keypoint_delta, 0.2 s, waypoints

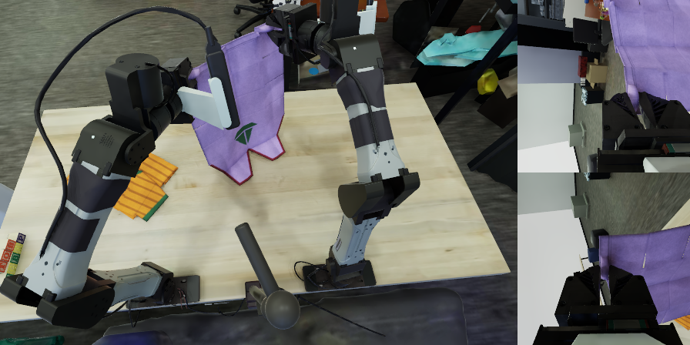R 22 410 616, -56 33 76, 18 94 -27, 11. L -145 419 471, 21 32 92, 14 92 -35, 12. Camera 851, -1 87 48, 100 1 0

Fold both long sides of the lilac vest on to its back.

R522505478495521486492499492 L512502471490473514491494503
